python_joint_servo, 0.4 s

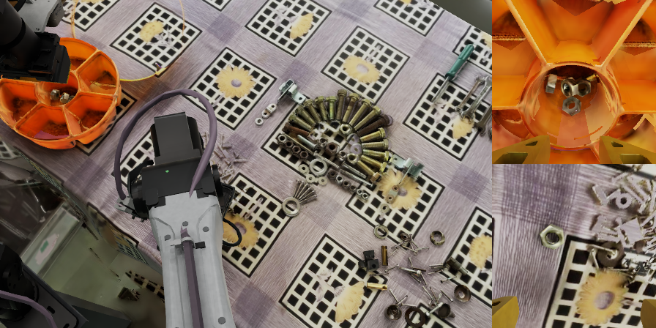R joints 50 112 85 -58 1 -56, 249 69 67, 7 7 -100, 95 28 8, 69. L joints 32 97 76 -62 1 0, 281 408 111, 10 6 -99, 53 -85 1, 28. Camera 154 -91 749, 29 23 -93, 61 -79 0
right.servo_j([0.879, 1.962, 1.490, -1.007, 0.014, -0.982])
right.gripper.move(0.069)
left.servo_j([0.560, 1.697, 1.331, -1.086, 0.013, 0.005])
left.gripper.move(0.028)

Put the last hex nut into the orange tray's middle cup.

right.servo_j([0.700, 1.920, 1.567, -1.091, 0.017, -1.056])
right.gripper.move(0.070)
left.servo_j([0.482, 1.617, 1.313, -1.127, 0.019, 0.000])
